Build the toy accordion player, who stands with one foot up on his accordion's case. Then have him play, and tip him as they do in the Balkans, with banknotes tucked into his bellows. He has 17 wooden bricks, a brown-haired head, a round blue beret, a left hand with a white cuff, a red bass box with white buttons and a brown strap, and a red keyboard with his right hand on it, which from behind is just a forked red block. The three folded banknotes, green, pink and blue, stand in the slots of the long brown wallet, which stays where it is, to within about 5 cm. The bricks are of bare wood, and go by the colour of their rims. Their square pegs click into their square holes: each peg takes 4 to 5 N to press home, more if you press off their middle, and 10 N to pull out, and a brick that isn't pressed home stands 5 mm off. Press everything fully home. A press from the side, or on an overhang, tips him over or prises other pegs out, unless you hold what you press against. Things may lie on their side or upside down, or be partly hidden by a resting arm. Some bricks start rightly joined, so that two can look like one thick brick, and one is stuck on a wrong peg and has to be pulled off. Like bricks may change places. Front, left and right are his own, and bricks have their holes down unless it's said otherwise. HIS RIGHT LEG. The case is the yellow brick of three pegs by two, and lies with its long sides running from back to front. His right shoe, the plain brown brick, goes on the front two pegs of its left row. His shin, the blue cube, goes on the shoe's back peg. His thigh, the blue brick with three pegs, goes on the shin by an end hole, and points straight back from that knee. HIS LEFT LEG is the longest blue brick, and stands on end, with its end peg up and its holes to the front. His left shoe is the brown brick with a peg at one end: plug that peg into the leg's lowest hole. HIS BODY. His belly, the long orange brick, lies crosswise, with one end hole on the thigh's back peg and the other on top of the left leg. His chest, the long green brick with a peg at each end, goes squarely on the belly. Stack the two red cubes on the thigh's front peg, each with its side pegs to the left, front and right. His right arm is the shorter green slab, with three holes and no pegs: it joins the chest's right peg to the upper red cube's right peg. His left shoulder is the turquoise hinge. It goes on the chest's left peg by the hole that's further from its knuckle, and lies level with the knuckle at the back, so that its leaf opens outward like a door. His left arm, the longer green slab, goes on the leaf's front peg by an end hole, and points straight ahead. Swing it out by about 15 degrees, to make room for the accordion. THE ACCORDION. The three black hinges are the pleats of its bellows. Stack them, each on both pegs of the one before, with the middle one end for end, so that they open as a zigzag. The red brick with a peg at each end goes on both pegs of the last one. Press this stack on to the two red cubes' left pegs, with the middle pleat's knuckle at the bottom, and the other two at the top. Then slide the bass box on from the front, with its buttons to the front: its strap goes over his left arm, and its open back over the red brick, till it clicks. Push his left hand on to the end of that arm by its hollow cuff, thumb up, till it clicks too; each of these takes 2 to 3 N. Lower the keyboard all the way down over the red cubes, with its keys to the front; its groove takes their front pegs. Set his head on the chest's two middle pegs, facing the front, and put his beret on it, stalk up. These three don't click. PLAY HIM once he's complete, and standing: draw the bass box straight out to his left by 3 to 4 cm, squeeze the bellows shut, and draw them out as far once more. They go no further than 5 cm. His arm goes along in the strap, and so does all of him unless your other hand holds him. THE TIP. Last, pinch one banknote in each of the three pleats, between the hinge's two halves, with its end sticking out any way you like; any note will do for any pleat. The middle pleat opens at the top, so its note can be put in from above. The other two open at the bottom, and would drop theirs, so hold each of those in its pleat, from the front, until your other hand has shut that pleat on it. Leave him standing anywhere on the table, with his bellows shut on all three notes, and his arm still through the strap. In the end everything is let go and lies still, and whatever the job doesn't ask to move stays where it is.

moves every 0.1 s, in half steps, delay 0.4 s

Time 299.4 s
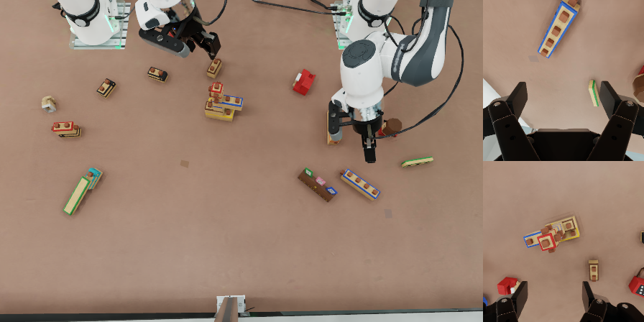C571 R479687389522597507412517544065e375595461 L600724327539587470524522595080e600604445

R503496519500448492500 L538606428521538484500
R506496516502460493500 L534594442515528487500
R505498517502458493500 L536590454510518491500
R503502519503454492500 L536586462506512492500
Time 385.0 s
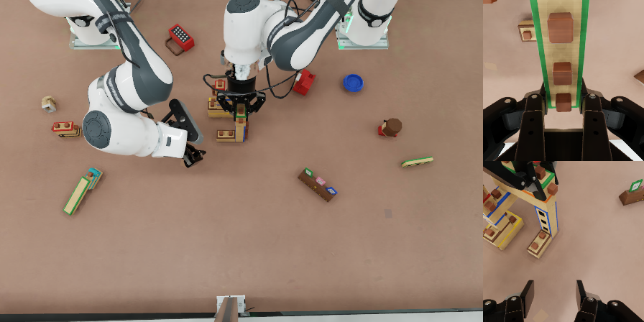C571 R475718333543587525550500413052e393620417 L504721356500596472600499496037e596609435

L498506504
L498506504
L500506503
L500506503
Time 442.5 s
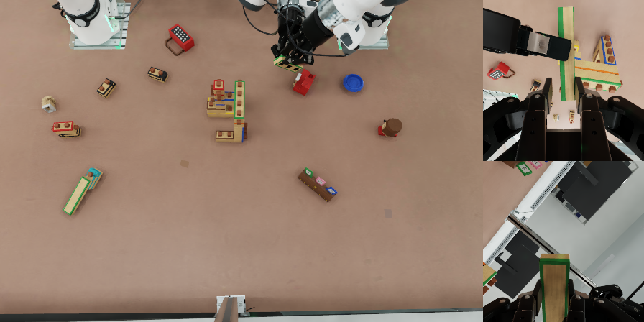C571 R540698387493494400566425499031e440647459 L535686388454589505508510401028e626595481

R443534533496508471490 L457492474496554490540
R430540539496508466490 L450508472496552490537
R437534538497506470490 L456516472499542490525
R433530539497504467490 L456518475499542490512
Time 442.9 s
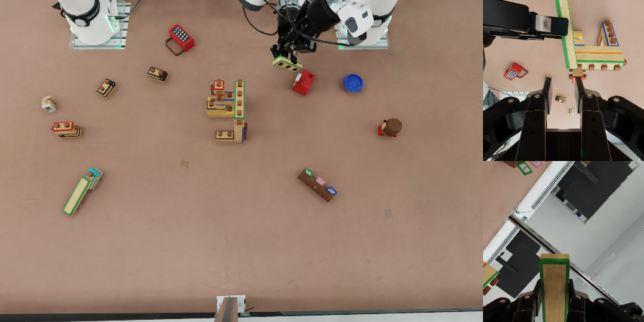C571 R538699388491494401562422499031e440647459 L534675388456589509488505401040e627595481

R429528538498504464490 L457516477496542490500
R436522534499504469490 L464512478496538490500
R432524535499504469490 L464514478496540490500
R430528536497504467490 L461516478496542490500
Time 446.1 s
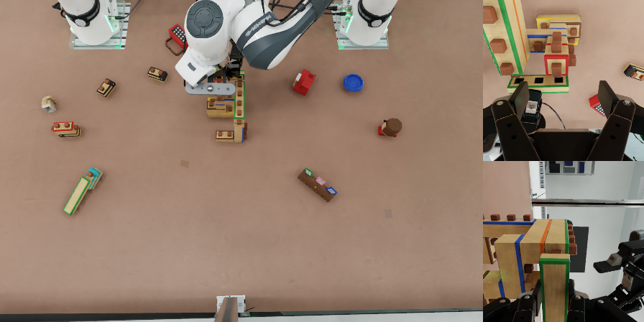C571 R497719393474500404500400500031e434635457 L486708383499596528400498502077e584620429

R506500500 L513528485493502495500
R503500500 L515522484496502496500
L515516481496500496500
L514514479494500497500
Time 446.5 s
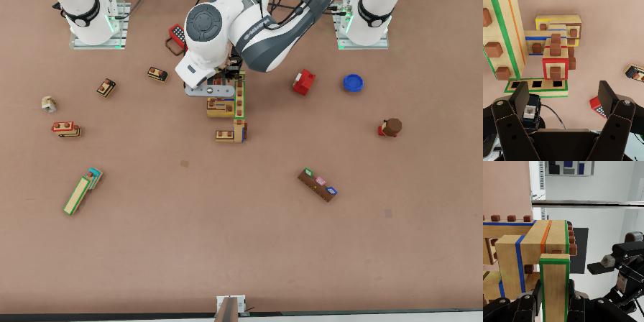C571 R498719393474500403500400500031e434635457 L485710383499596528400498502077e584620429

L514514479494500497500
L514514479496500496500
L515514481496502496500
L515514481496502496500
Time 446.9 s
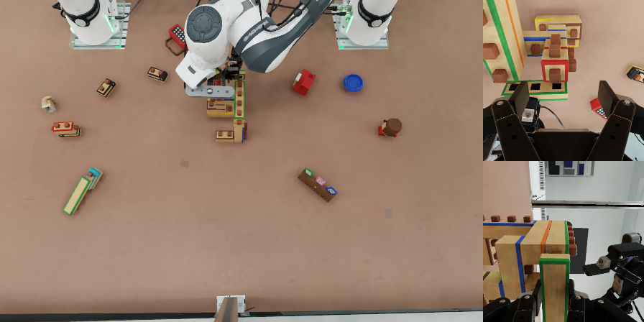C571 R498719393474500403500400500031e434635457 L485711384499596528400498502077e584620429

L515514481496502496500
L515514481496500496500
L515514481496500496500
L515512484
L512510484
L512510484
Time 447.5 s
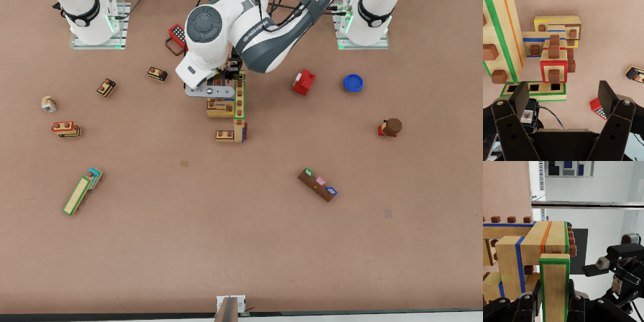C571 R498719393475500403500400500031e434635457 L485711383499596528400498503077e584620429

L512508484
L512508484
L512508484
L512508484
L512508484
L511508488
L508506490
L504504496
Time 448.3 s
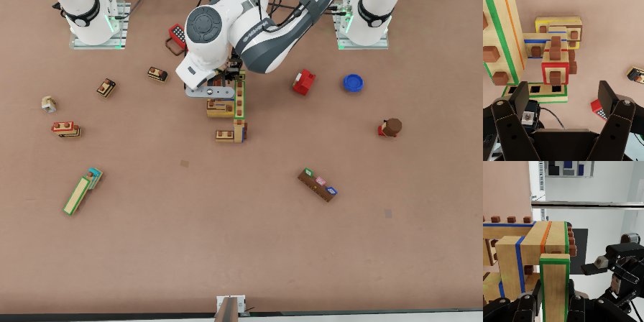C571 R498719393475500403500400500031e434635457 L486712383500596527400499503077e584620429

hold
hold
hold
L500512503
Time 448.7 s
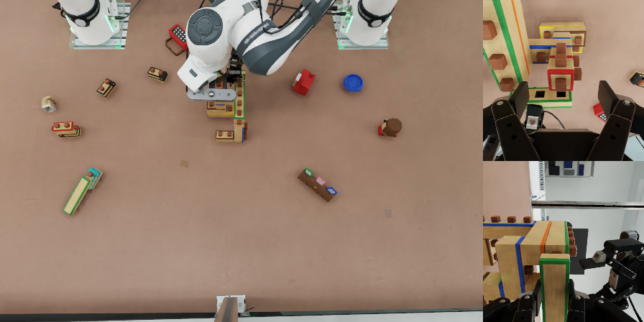C571 R498719393475500403500400500031e434635457 L487713381500596527400500503077e584621428

L500524506
L498522507
L498526507
L498522507
L498520507
L498520507
L498518507
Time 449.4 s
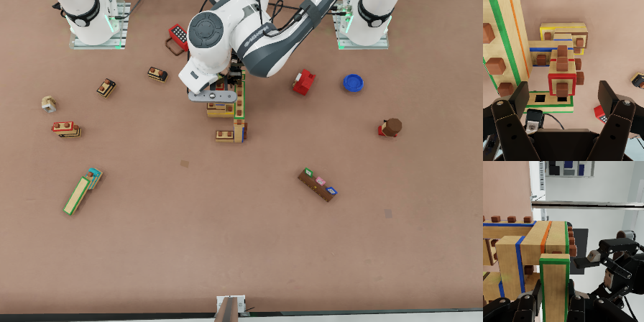C571 R498719393475500403500400500031e434635457 L487716382501596527400500503077e584621428

L497514506
L497514506499500499500
L497514506
L497512506
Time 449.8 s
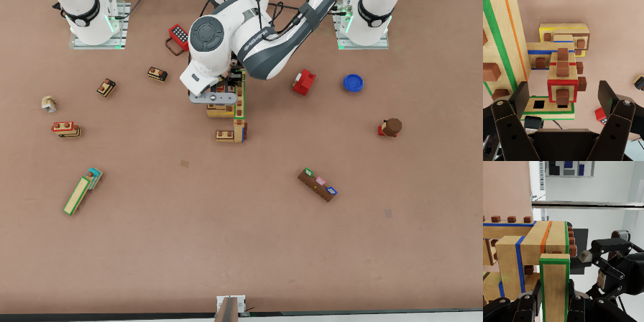C571 R498719393475500403500400500031e434635457 L488719382501596527400500502077e584621428

L498510504
L498508504
L497506503
L497502503
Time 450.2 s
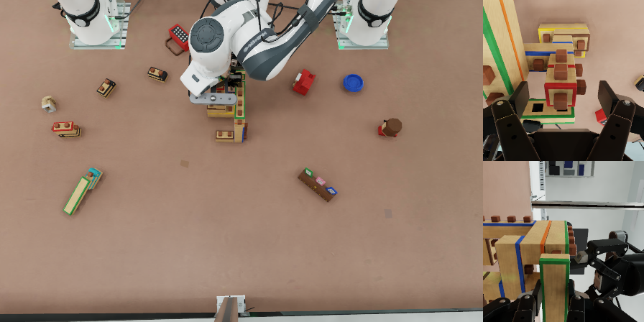C571 R498719393475500403500400500031e434635457 L487720383501596526400500503077e584621428

hold
hold
hold
L499500501499498499460
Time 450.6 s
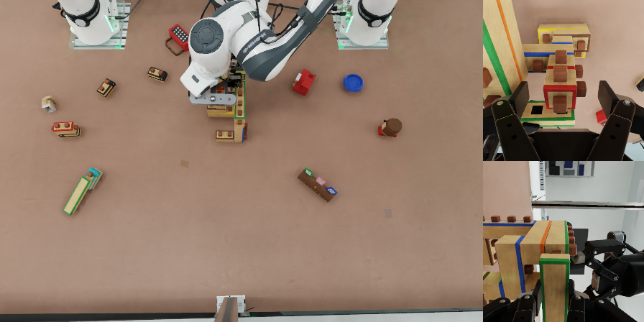C571 R498719393475500403500400500031e434635457 L487721383501596526400500503077e583622428

L499502499499498499460
L499502499500498500460
L499500499500498500460
L500500500500498500460
L500500500500498500460
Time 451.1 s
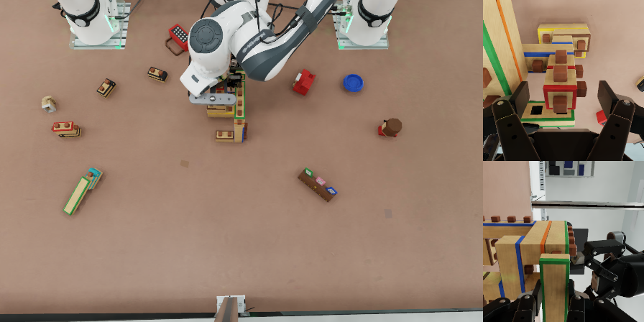C571 R498719393475500403500400500031e434635457 L487721383501597526400500503061e583622428

L500500500500498500460
R504500496 L500500500500498500460
R506498492500502503490
R506498489
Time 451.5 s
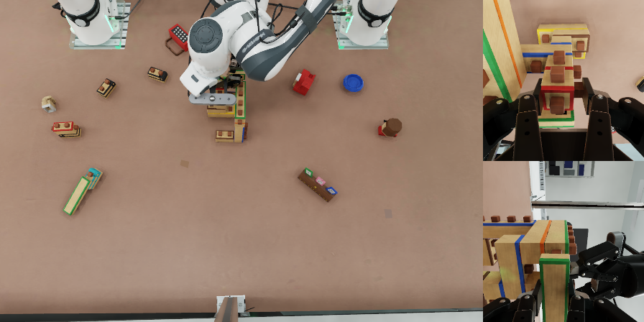C571 R498719393475500403500400500031e434635457 L487721383501597526400500503043e583622428

R506500489
R506500489
R508500490
R508502490
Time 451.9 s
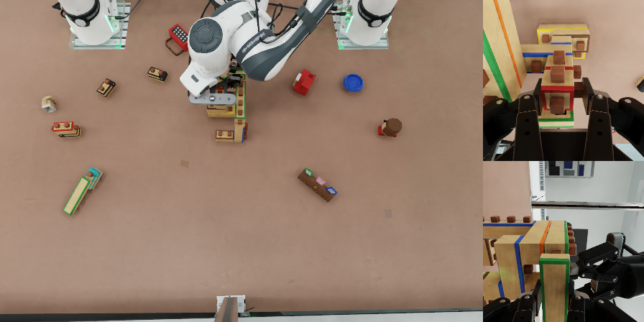C571 R498719392475500403501400500031e434635457 L487721383501597526400500503043e583622428

R509502492
R507502493
R509502495
R509502495
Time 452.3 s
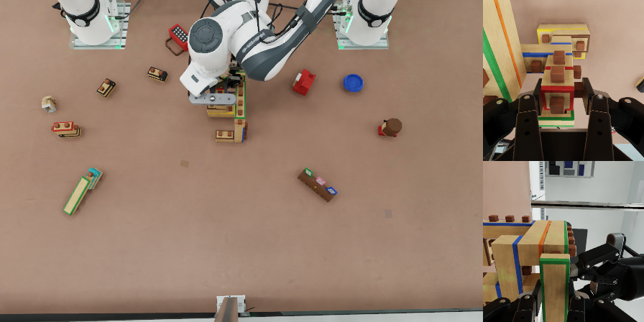C571 R498719391475499403502400500031e434635456 L487721383501597526400500503043e583622428

R509502495
R509502495
R509502495
R507502496
R506504497
R504504499
R503504503
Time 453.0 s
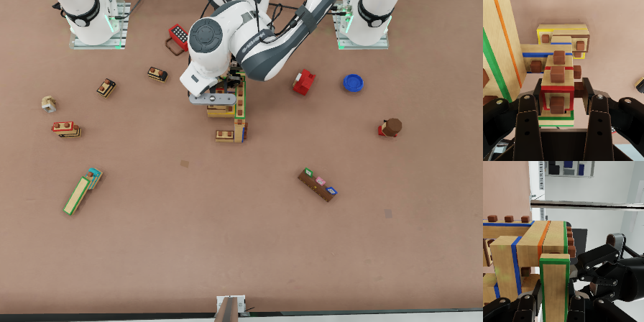C571 R498719391474499403502400500031e434635456 L487721383501597526400500502043e583622428

R503502503
hold
hold
R501502504
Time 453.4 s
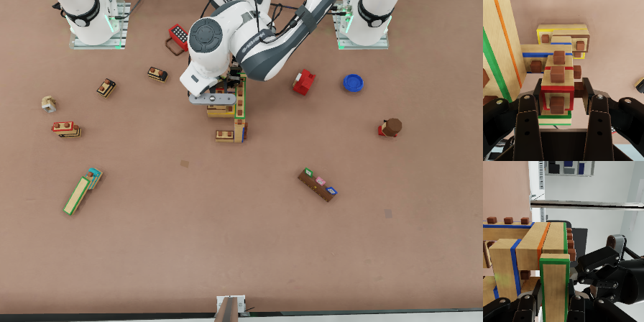C571 R499719390474499403501400500031e434636456 L487721383501597526400500502043e583622428

R500504506
R498502504
R498502504
R498502504
R498500504
R498500504
R500500503
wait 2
R498500504
R498500504499502499490
R498500504
R497500503
R496500504
R496500504
R496500504
R496498504
R496498504
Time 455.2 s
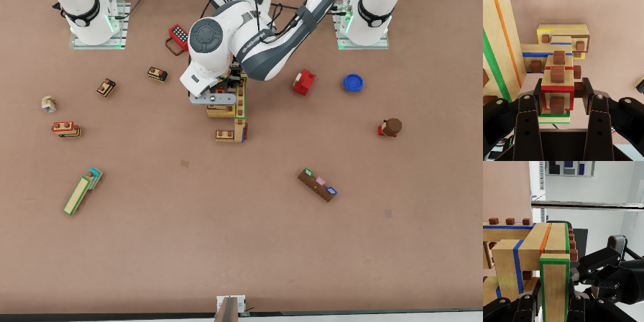C571 R499719391474499403501400500031e434636456 L487721383501597526400500502043e583622428

R496498504
R494498503
R493498504
R493498504
R493498504
R493498504
R493498504
R493498504
R493498504
R491498502
R493498501
R496500501
R496500501
R496500501
R494500497
R496500493
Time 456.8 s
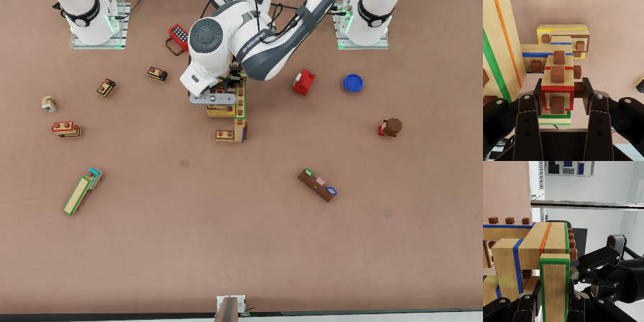C571 R499719391474499403502400501031e435636456 L487721383501597526400500502043e583622428

R495500488
R498500486
R499500487
R501500486
R502500487
R502500487
R501500489
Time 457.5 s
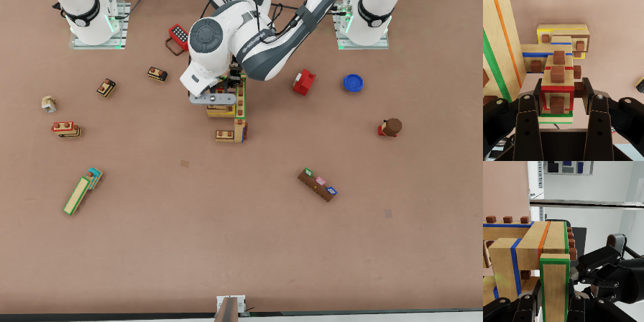C571 R498719390473498404502400501031e435636456 L487721383501597526400500502043e583622428

R502500490
R502500490
R502500490
R502500490
R502500490
R502500490
R500500492
R500500494
R502500496
R500500497
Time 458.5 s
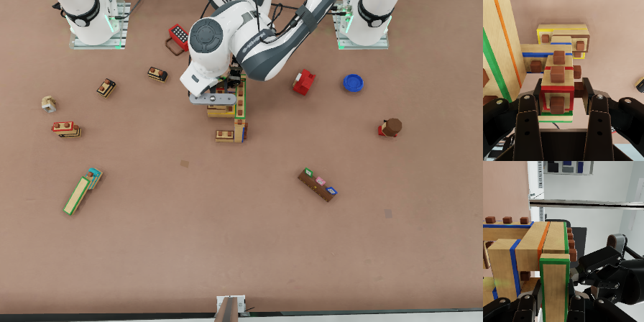C571 R498719389473499404501400501031e435636456 L487721383501597526400500503043e583622428

R499500487 L498500510
R500500479 L498500518501498499490
R499498472 L496500525504498499490
R497498467 L496502534506498497490
R498498464 L495502542507498496490
R496498460499500501490 L495502551509498498490
R495496456 L494502559510498496490
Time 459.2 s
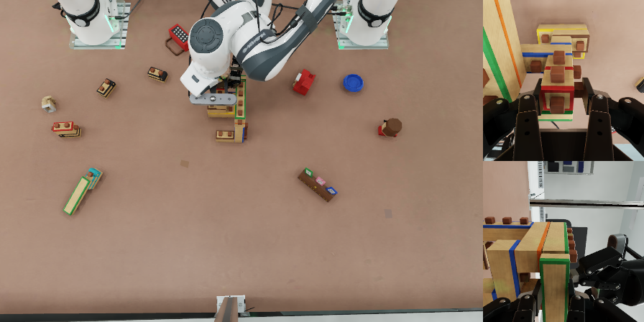C571 R498719388473499404501400501031e435636456 L487721383501597526400500502043e583622428

R494496454 L494502565512498495490
R494496454 L494502565512498495490
R494496452 L494502570513498496490
R493496447499502501490 L493502576514498495490
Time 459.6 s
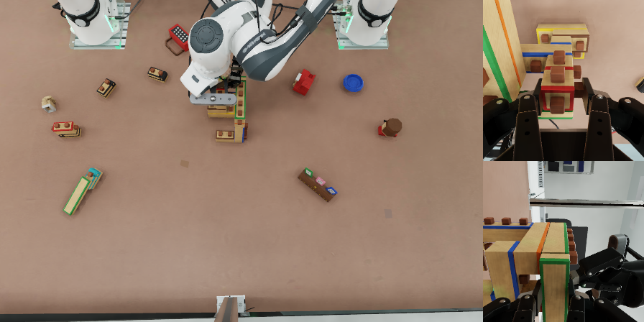C571 R499719387473499404500400501031e434636455 L487721383501597526400500502043e583622428

R493496444 L493502582514498495490
R493496444 L493502582514498495490
R496496445 L493502582514500495490
R494496446 L492502580514500495490
R493496444 L492502580514500495490
R490496444 L492502580514498495490
R487494444 L490502579514494495490
R487494444 L490502579514494495490
R486494443499504501490 L490502579514492495490
R486494443 L490502579514492495490
R484494444 L490502579513494494490
R484494444 L490502579513494494490
R484494444 L489502577513494494490
R484494444 L489502577513494494490
R484494444 L489502577513494494490
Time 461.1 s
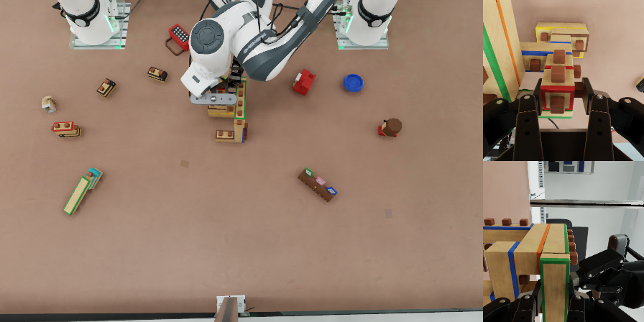C571 R499719387473500404500400500031e434636455 L488721383501596527400500502043e583621428

R484494444 L489502577513494494490
R484494444 L489502577513494494490
R487496455 L491500562510496496490
R490496466499502501490 L493500549507498496490
R492496467 L493500546507498496490
R493498474 L494500535506498497490
R494498478500500503490 L496500528503500497490
R495498483 L496500522
R496498487 L496500517
R496500490 L497500511501500499490
R497500494 L497500506499500499490
R497500500 L497500500
L497500497
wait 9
R499500501500498503520 L497498497497500500514
R499500501500498503520 L497498497497500500514
R499500501500498503520 L497498497497500500514
R499500501500498500512 L497498497497500500510
R501502507 L495498494
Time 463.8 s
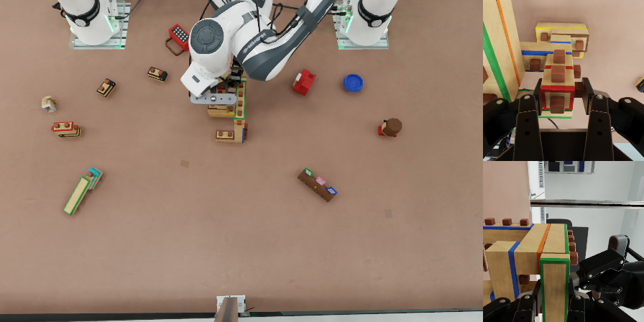C571 R499719387473500404500400500031e434636455 L487721383501596527400500502043e583621428

R504502510 L496498493
R504502510 L496498493
R504502510 L496498493
R504502510 L496498493
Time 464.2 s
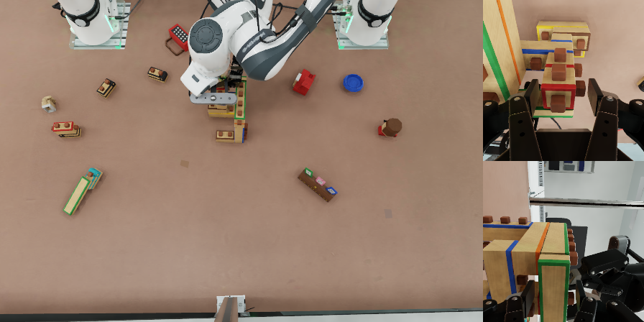C571 R498719386472499404502400501051e434636455 L488722384502596527400501503057e583621428

R504502510 L496498493
R504502510 L495498494
R509500527 L495476488
R513500545 L495456483
R520498563500496497500 L500430476
R522498578500494497500 L508412474497500500500
R519498577499494496500 L513410475
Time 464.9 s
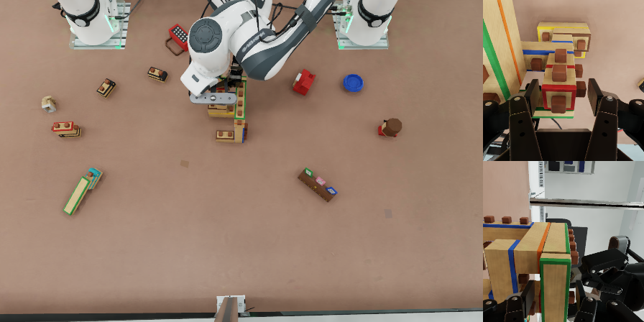C571 R499719387473499404502400500051e435636456 L488721383502597526400501502057e583621429

R518500562499486496500 L539428475486502499500
R516502542499478496500 L566448478476504500500
R512502525499474496500 L582468483472504501500
R510496493499474496500 L593492489469504501509
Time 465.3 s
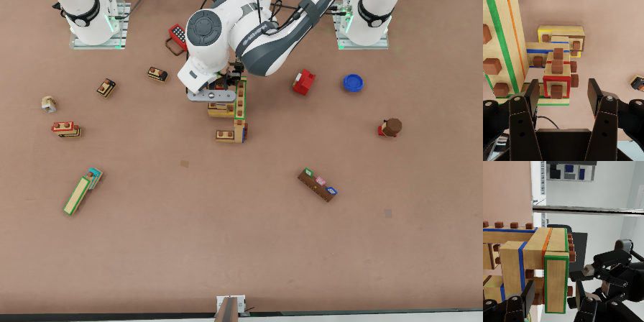C571 R503719398478500402502400500051e435636459 L487711380501597524400500502057e584620430

R507490472499480496500 L596510496472506501509
R503486459499484496500 L589522500474506502509
R501486456502490496500 L568534506483506502500
R501488459502494496500 L545538508490504501500
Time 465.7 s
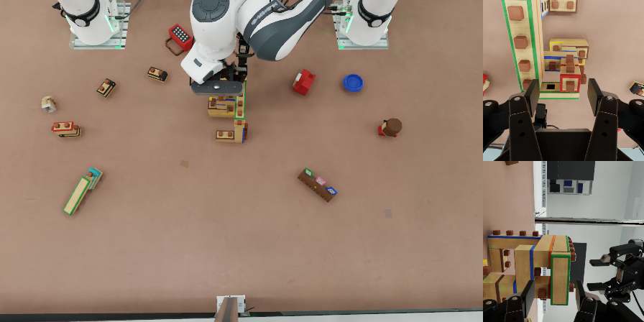C571 R506721404488499401502400501051e435635462 L494704374501599511400501503056e589614434

R500488467502494496500 L528538507496504501500
R503490473500494497500 L517534504
R504492480500494497500 L511526501
R504492486 L510522499
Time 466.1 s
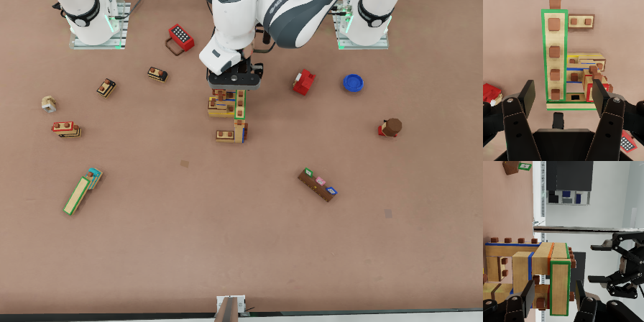C571 R506720400492499400501400501051e433633461 L503707374502600501400501504065e595607441

R505492487 L509522498
R503490489 L506524497
R502492490 L506528497
R500492492 L504524499
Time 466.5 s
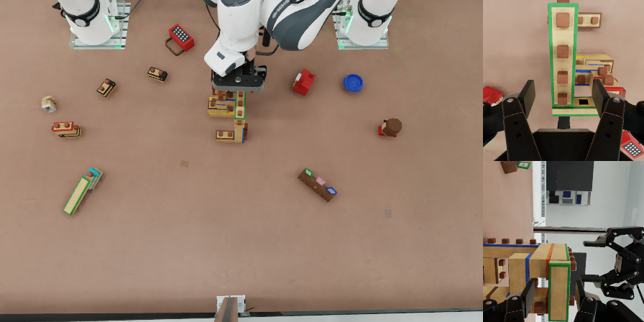C571 R506720398493499400501400501051e433632460 L504711374502600500400502504065e596606441

R502494493 L503520497
R502494493 L502516496
R503494492 L502512496
R503494492 L502512496
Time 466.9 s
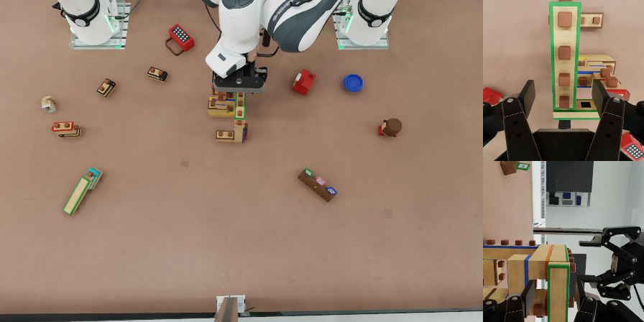C571 R506720397494499400501400501051e432632460 L505713375502600500400502504065e596606441

R503494492 L502512496
R502494493 L502512496
R502494493 L502512496
R502496493 L502512496
R500496494 L501508499
R502496496 L499504501
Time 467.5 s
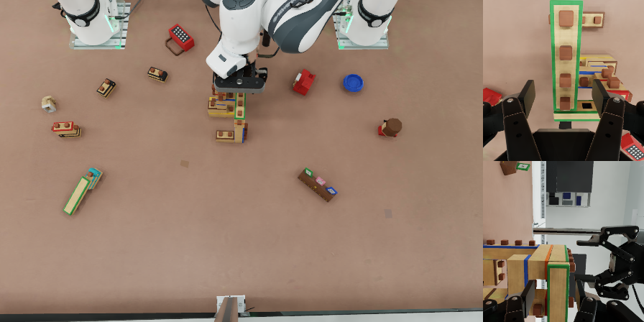C571 R506720397494499400501400501051e432632460 L505713374502600500400502504065e596606441

R502496496
R502496496 L496500501
R502496496 L496500501
R502496496 L496500501
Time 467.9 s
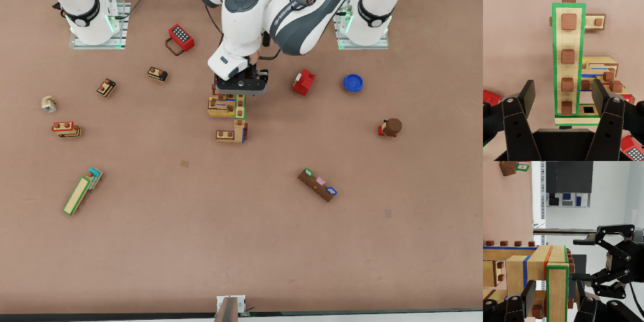C571 R506720397494499400501400501051e432631460 L506714374501600500400501504065e596606441

R500498494
R499498496
hold
hold
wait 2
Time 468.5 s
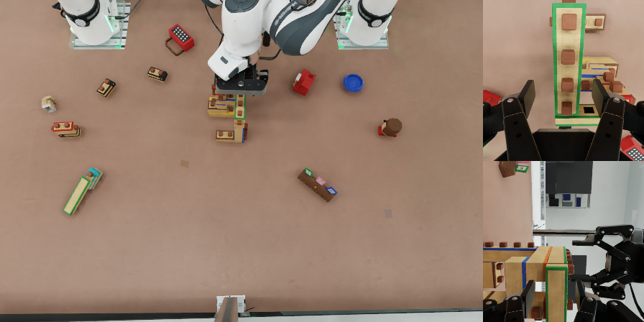C571 R506719396495499400500400501051e432631459 L506714374501600500400501504065e596606441

hold
L500512500
L500524500
L500522500
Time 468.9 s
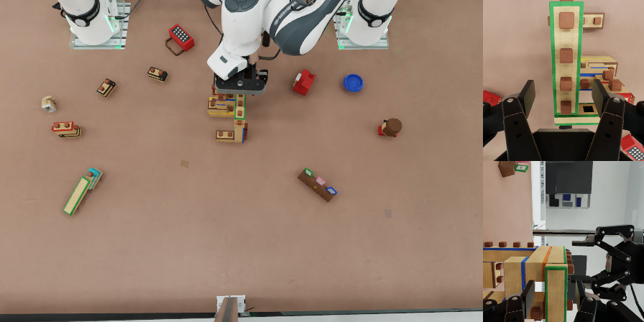C571 R506719396495499400500400501051e432631459 L505714374501600500400501505065e596607441

L501528501
L503526500
L504524502
L504522502
L504520502
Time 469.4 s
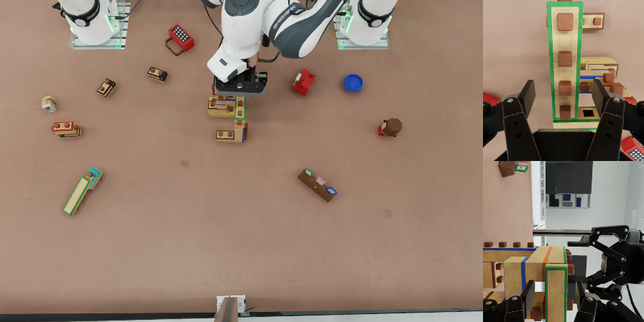C571 R506719396495499400500400501051e432631459 L505717374501600500400501506065e595607440

L504516502
L506514500
L506514500
L507510502
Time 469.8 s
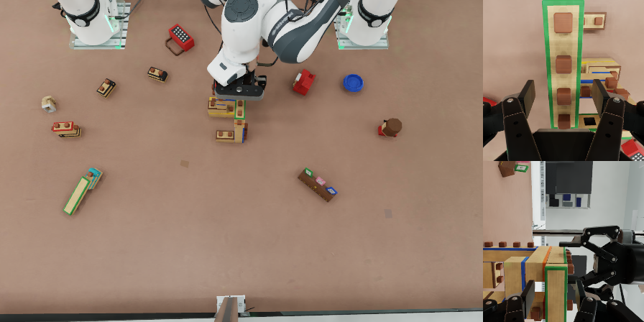C571 R506719396495499400500400501051e432631459 L505721374501600500400501506065e594608439

L507506502
L507504502
L506500500
L506500500
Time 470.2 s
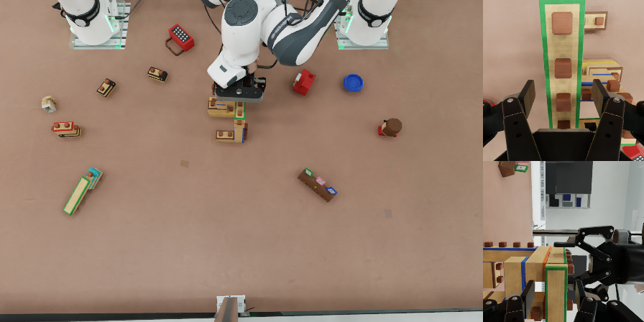C571 R506719396495499400500400501051e432631459 L505723374500600500400500506065e594609438

L506500500
L506500500
L506500500
L506500500
L506500500
L506498500
L504498502
L501496501
L501496501
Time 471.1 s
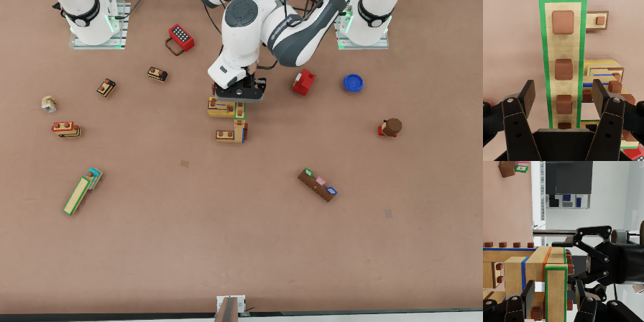C571 R506719396495499400500400501051e432631459 L505724374501600500400501506065e594609438

L501496501
L501496501
L501496501
L501496501
L500496503
L500496503
L500496503
L500496503
L500496503
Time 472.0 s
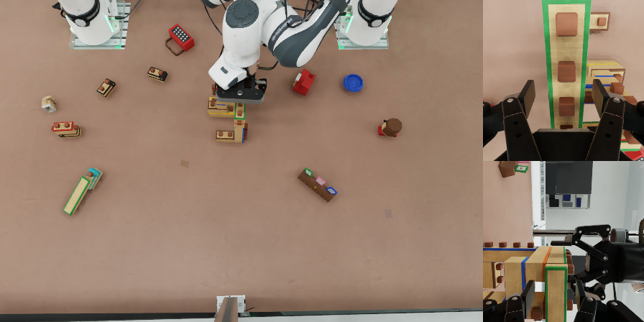C571 R506719396495499400500400501051e432631459 L505724374501600500400501506065e594609438

L500496503
L500496503
L501496504
L503498503
L503502500500498500460
L504506499500498500460
L503506497500500500460
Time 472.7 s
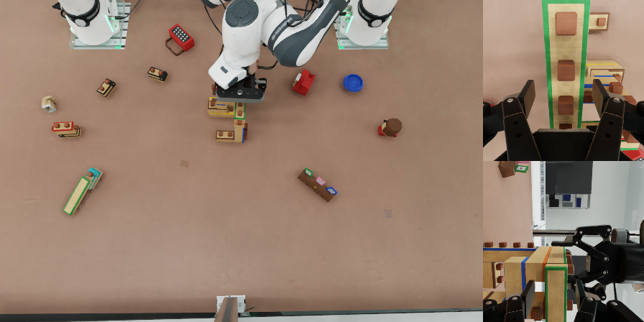C571 R506719396495499400500400501051e432631459 L505723374501600500400501505065e594609438

L501506499500500500460
L500504500500500500466
L501504501500500500468
L501504501500500500468
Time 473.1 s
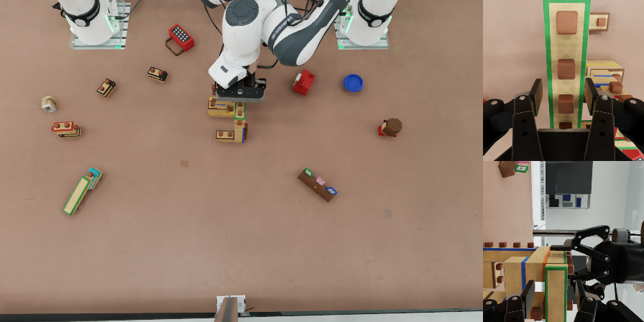C571 R506719396495499400500400501051e432631459 L505724374501600500400501505035e594609438

L501504501500500500468
L501504501
L501504501
L501504501
